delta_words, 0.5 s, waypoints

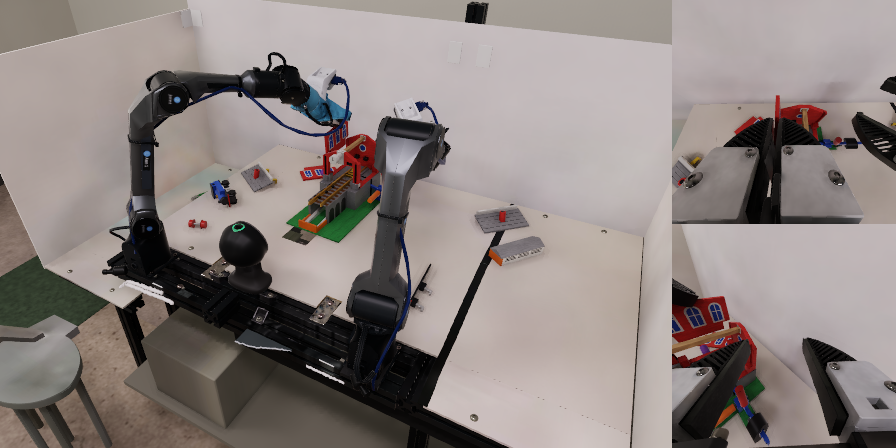R 163 505 1137, -17 25 95, 94 -25 23, 70. L -1 493 1177, 42 62 66, 85 -3 -52, 5. Camera 840, 0 57 82, 100 0 0

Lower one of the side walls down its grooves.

R right 0 tipaway 0 close 1 L right 1 down 4 near 3 cw 1 close 5
